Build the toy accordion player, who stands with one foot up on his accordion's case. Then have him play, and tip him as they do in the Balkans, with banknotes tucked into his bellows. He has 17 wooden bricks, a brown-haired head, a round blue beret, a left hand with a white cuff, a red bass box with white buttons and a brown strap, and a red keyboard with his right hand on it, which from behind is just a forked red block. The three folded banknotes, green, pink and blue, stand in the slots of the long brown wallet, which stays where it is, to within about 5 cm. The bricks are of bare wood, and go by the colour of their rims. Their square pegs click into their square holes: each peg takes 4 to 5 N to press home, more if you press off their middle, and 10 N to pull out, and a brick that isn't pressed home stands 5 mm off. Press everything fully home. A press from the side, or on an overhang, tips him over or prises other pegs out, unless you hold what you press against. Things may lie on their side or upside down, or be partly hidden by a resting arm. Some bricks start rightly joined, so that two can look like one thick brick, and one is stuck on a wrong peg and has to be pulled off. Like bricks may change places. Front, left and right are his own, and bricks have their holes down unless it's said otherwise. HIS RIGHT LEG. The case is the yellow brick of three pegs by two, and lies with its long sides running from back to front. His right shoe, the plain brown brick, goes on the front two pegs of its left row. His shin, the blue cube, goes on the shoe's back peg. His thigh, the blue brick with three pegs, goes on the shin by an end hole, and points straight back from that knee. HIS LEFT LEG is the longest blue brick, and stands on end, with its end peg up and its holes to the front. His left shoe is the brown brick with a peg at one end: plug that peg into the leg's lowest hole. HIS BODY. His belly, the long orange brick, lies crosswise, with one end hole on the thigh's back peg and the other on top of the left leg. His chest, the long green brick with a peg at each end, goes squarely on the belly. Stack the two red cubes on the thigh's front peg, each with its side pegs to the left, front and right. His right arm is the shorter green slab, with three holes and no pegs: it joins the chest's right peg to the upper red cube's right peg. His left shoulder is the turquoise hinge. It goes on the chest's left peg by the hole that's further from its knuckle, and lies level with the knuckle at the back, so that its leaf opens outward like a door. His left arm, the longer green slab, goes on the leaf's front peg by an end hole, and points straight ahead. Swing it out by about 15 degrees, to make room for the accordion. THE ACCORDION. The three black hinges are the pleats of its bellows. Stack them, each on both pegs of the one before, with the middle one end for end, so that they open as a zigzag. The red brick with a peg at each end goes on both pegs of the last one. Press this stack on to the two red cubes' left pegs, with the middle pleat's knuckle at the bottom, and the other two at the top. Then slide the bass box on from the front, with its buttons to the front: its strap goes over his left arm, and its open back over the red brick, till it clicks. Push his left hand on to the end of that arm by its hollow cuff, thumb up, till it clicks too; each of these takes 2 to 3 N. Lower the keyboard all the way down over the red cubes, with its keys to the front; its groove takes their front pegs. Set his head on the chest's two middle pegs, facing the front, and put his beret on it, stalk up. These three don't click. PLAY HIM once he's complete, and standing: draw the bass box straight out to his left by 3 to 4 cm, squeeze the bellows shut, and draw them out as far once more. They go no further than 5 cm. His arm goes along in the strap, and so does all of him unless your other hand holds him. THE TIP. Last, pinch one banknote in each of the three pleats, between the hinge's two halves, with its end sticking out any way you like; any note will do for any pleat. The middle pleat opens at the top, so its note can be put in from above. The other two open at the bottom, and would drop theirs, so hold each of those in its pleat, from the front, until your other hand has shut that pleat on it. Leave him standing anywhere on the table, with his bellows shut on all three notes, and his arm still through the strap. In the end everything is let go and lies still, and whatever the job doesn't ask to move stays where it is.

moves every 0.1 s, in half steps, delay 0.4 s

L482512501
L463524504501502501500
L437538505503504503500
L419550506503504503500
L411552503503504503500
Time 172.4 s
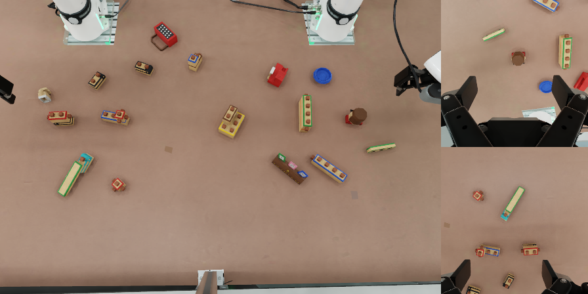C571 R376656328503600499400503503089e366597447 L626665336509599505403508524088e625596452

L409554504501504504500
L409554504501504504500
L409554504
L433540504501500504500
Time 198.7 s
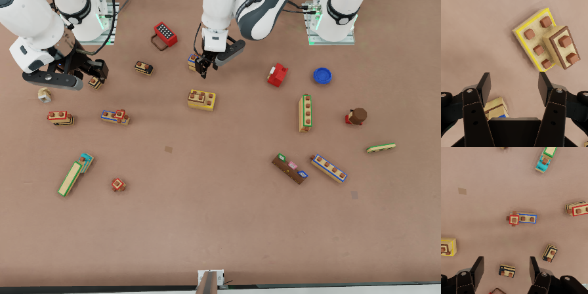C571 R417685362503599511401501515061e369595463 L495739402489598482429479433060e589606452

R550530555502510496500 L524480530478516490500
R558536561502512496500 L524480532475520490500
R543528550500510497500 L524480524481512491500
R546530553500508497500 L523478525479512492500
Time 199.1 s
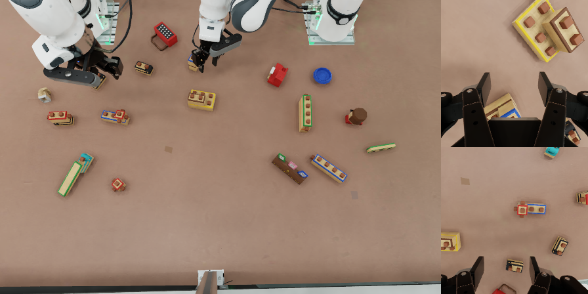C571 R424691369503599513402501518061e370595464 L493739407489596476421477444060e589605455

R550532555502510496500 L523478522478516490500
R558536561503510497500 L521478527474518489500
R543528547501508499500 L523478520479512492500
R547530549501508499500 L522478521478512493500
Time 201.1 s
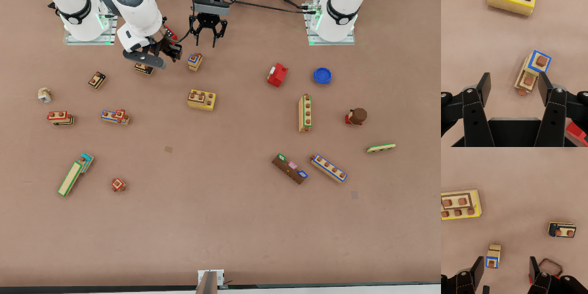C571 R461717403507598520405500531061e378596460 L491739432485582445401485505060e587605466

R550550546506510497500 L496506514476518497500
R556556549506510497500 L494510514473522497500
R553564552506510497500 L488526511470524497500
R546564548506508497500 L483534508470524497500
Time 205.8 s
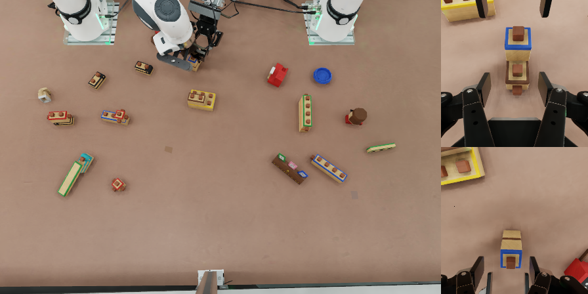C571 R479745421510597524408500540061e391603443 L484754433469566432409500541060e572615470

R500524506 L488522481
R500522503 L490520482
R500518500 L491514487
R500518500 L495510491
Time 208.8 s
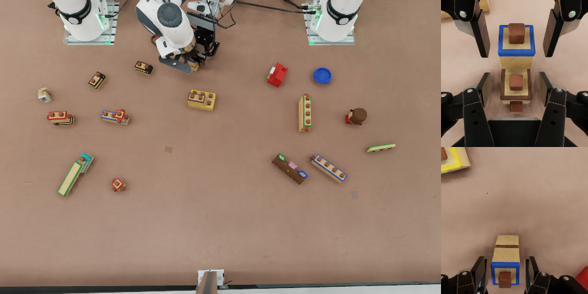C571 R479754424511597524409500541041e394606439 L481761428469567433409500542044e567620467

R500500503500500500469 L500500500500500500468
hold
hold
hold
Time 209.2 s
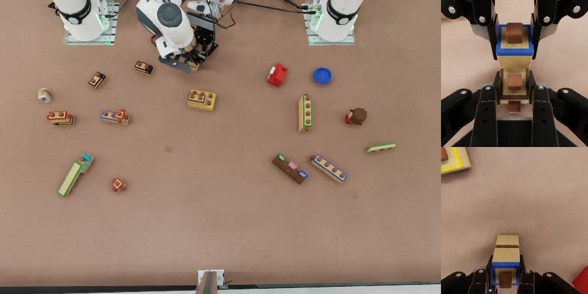C571 R479754424511597524409500541032e394606439 L481761428469567433409500542032e567620467

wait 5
L506510500
L511522503503498497490
L515532505
L521544508505498493490
R501496499 L524554511506498492490
R501494499 L528566513508498490490
R506490497 L532574514509498489490
R507486496 L536582516509498489490
R507486496 L536582516509498489490
R509482495499500499490 L539590519511498488490
R510478493 L542594519511496488490
R510478493 L542596519511496488490
R512474492 L543598521512496486490
R515468492497502497490 L543600521512496486490
R516466491 L543600521512496486490
R518464490 L543600521512496486490
R519462488 L543600521512498486490
R519460488 L543600521512498486490
R519458488 L543600521512498486490
R519458488 L543600521512498486490
R519458488 L543600521512498486490
R519458488 L543600521512498486490
R519458488 L543600521512498486490
R519460488 L543600521512498486490
R519466488496500496490 L543600521512498486490
R513486494 L543600521512496486490
R491516505 L543600521512496486490
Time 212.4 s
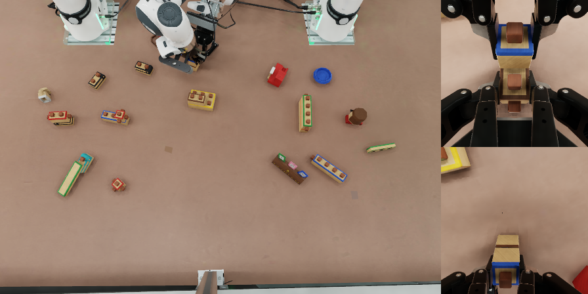C571 R480753424511597524409500542032e394606440 L481761428469567433409500542032e567620466

R480534513508500503490 L543600521512496486490
R477540513510500505490 L543600521512496486490
R477540513510500505490 L543600521512496486490
R477540513510500505490 L543600521512496486490
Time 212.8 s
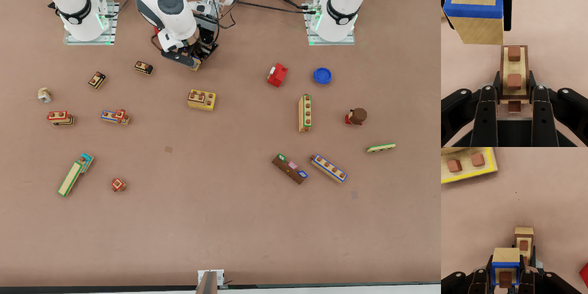C571 R485743421515597518409506541032e392603444 L481761428469567433409500542032e567620466

R477540513510500505490 L543600521512496486490
R477540513510500505490 L543600521512496486490
R480538510508502503490 L543600521512496486490
R484530506507500502490 L543600521512496486490
R491520502 L543600521512496486490
R499508499 L543600521512496486490
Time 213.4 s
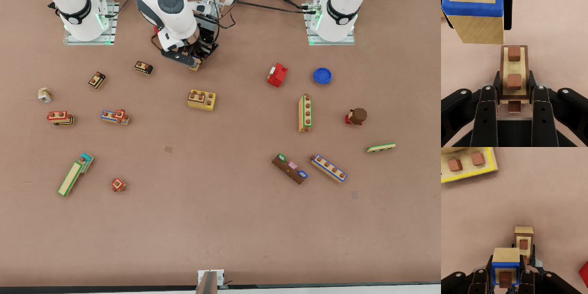C571 R484744422513597520409504542032e392604443 L481761428469567433409500542032e567620466

R500504497 L543600521512496486490
L543600521512496486490
L543600521512496486490
L543600521512496486490
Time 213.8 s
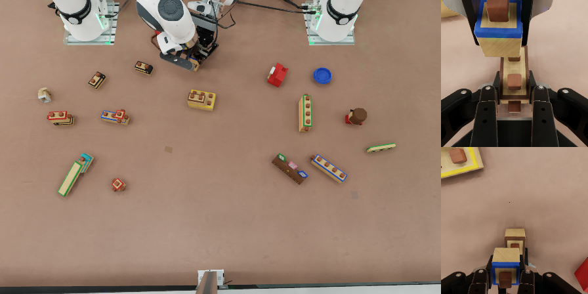C571 R482748423512597522410501543032e393604442 L481761428469567433409500542032e567620466

L543600521512496486490
L543600521512496486490
L543600521512496486490
L543600521512496486490
L543600521512496486490
L543600521512496486490
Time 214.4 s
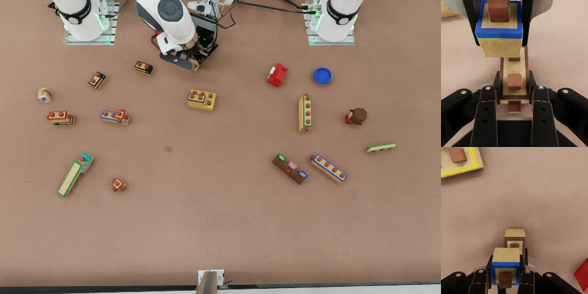C571 R482748423512597523409502542032e393605441 L481761428469567433409500542032e567620466

R497488503 L535582517509498489490
R493474507 L528562513508498490490
R488460508501500501490 L521546508505498493490
R484446509 L514528506502498496490
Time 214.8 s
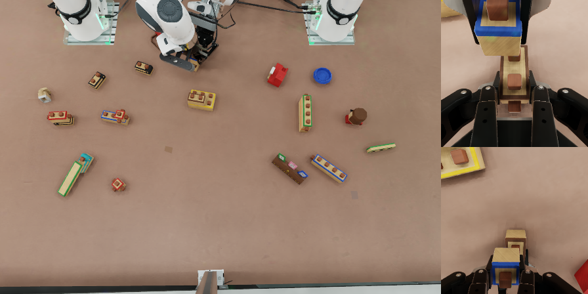C571 R482748423513597523409502542032e393605441 L481761428469567433409500542032e567620466

R480438510500500506490 L507512502500498497490
R477434510500498506490 L501496499497500500490
R478448509
R480462508
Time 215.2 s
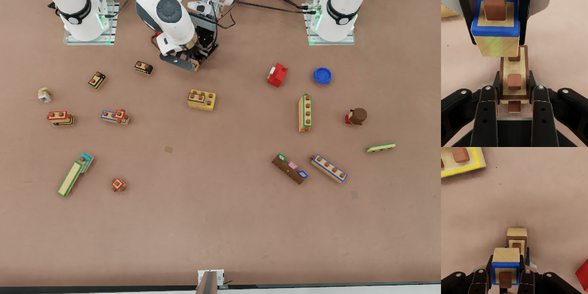C571 R482747423514596524409502542032e392604442 L481761428469567433409500542032e567620466

R481476506
R483486508
R484488506
R484486506 L501496499
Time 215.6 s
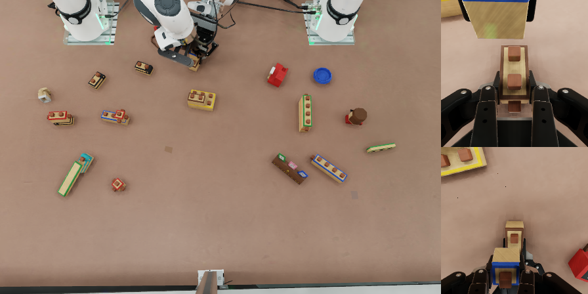C571 R482740424513596524409502542032e390602446 L481761428469567433409500542032e567620466

R487486506
R487486506
R487486506
R487486506
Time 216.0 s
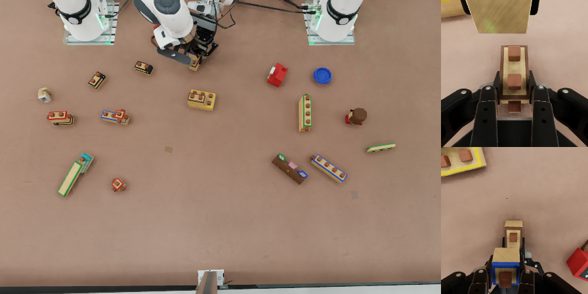C571 R481740424513596524409501542032e389601447 L481761428469567433409500542032e567620466

R487486506
R487486504
R490488501
R493490501
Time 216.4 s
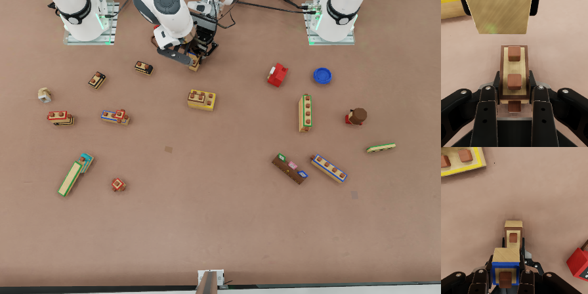C571 R481740424512596524409501542032e389601447 L481761428469567432409500542032e567620466

R496496501
R496498501
hold
hold
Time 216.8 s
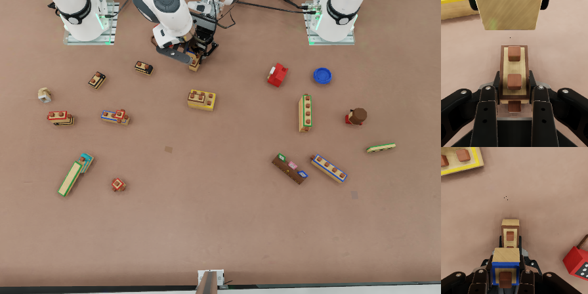C571 R480739424511596524409501541032e388601448 L481760428469567432409500542032e567620466

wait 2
L503500500501500499520
L503500500501500499520
L501500501501500499520
L503500500501500499515
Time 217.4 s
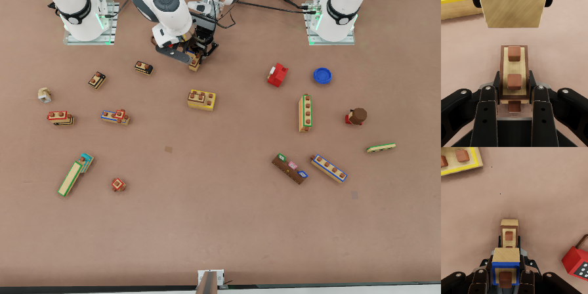C571 R480739424511596524409500541032e388601448 L481760428469567432409500542032e567620466

hold
hold
hold
hold
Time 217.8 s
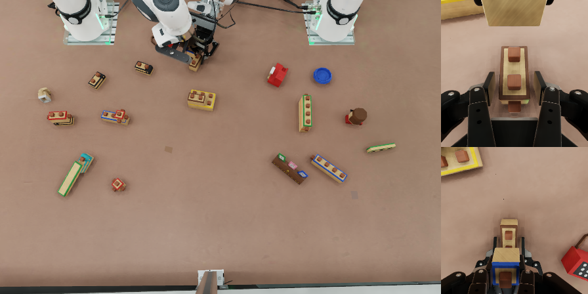C571 R479738424511596524409500541032e388600449 L481760428469567432409500542052e567620466

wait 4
R504496486501486501490 L509484516
R507492472501468501490 L517470531
R510490461500458500490 L527448548
R517490450499454499490 L538430557
R519498450500458500490 L545420556
R521506451500460500490 L562414533501498499500
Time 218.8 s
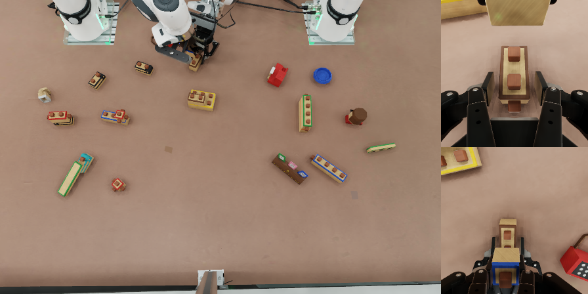C571 R479738425510596525407500537032e388600449 L481760429469567433409500542052e568619467

R522510453501460501490 L577416511504498496500
R524512452501460501490 L588416493506498495500
R522514459501468501490 L573436488507498496500
R522514459500468500490 L573442480510500496500
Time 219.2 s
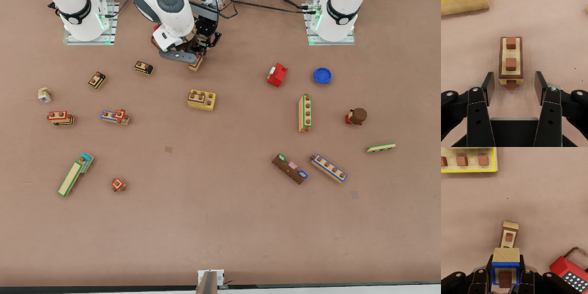C571 R479734420505597526402500519032e388601447 L485753437469569434409499542052e575613468

R519514456500466500490 L576448471514500495500
R518512454500462500490 L584448464516500494500
R518512457501470501490 L569456469514498495500
R518514454501470501490 L570452467513498496500
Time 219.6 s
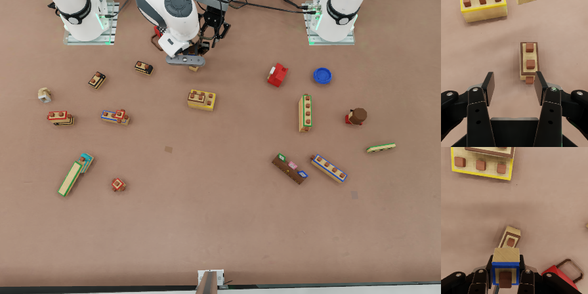C571 R480733416501596526400500503032e389603443 L494743436471571435409500541052e586605468

R518514454500466503490 L571450465513500496500
R518514451499462501490 L577448463514500495500
R518516457499470501490 L564456469513500496500
R519516456500470500490 L567454466514500498500
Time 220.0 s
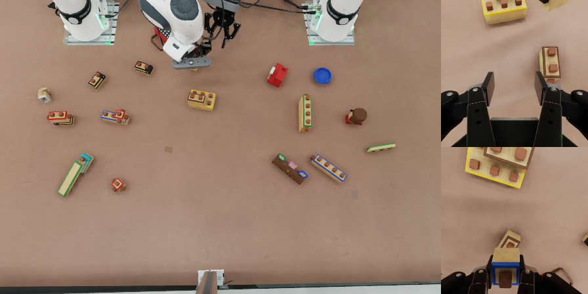C571 R481732413498596527401501489032e391604440 L504738430474576440408500540052e597600466

R518516454499466501490 L568452465514500498500
R517514450500462503490 L576450461516500497500
R518516454500470503490 L561458469513500499500
R519518453500470503490 L564454466513500499500
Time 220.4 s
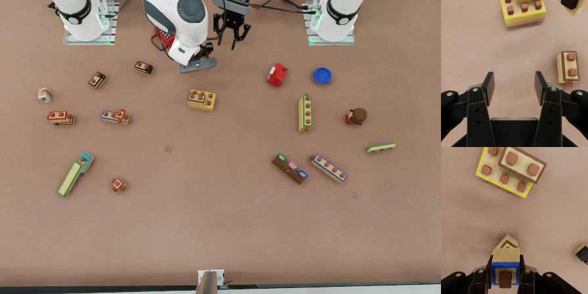C571 R482731410494596526403501475032e392606438 L513733425477580445408501540052e608597466

R519518453499468501490 L567454466513500499500
R519518450499462501490 L573452461514500498500
R518518457499470501490 L558458469511500501500
R521518457499468501490 L561454469513500502500
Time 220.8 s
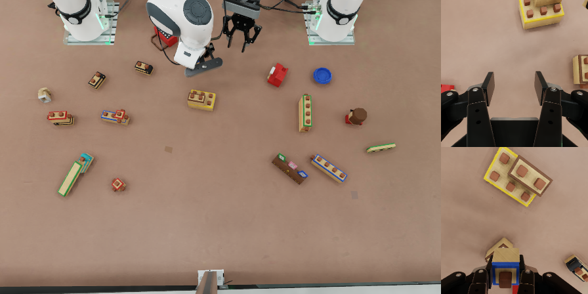C571 R482730406491596525408501462032e393608435 L522728418480584450408501539052e619595467

R519518456499466501490 L564454469514500501500
R521518454499462501490 L570452464516500499500
R520520460500470503490 L561458469511500501500
R522520459500470503490 L564456469510500499500
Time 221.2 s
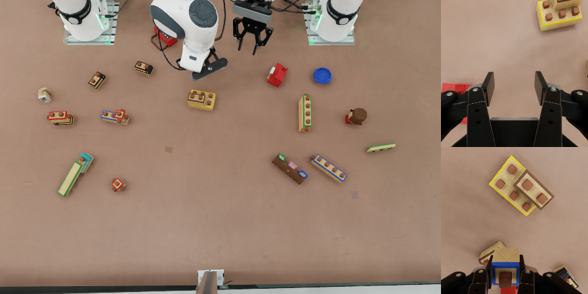C571 R483729402488597523414501449032e395609433 L531723412483588455408502538052e630595468

R522520456498466504490 L568454468511500498500
R521518451497462503490 L574452463514498495500
R521520457497470503490 L560458470511498498500
R521520457499470501490 L560456470511500498500
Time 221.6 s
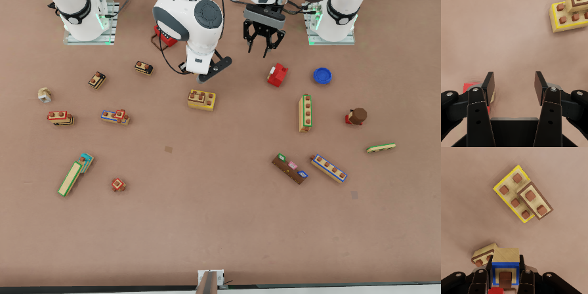C571 R483728398485596521422502437032e396611431 L539718406484591461408500538052e641596469

R519520456499468501490 L561456469514500498500
R521520451497462503490 L570452464516500497500
R521522457497470503490 L554456467511500498500
R521524457498470504490 L556452463511498498500
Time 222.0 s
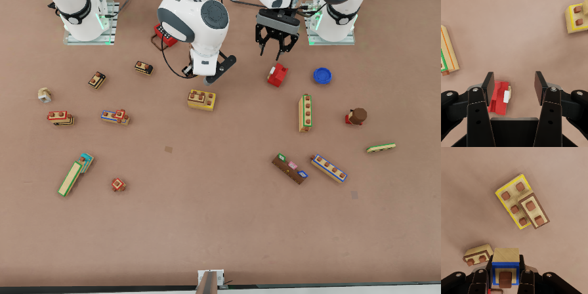C571 R484727395482597519432501427032e398613429 L549712400487593466407500537052e651598470

R521526457498466504490 L559450460511498498500e557526500
R521526451499462501490 L567448452514498495500e552526498
R521528457499470501490 L553454460511498498500
R521536457499470501490 L553452460513500499500
